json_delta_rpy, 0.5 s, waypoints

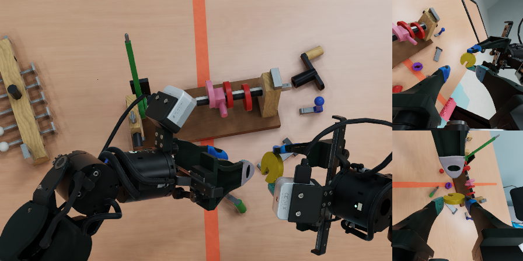R 221 -90 150, 47 64 -61, 86 -16 49, 39. L 228 -31 162, 17 -87 -47, -50 -49 72, 49. Camera 40 25 918, 30 -2 -95, -6 -100 0

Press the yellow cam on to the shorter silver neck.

{"right": {"position": {"x": 55.6, "y": 41.6, "z": 2.0}, "rotation": {"roll": -10.1, "pitch": -1.7, "yaw": -2.0}, "grip": 0.00}, "left": {"position": {"x": 9.2, "y": 92.2, "z": -1.9}, "rotation": {"roll": 5.5, "pitch": -21.9, "yaw": 16.4}, "grip": 0.62}}
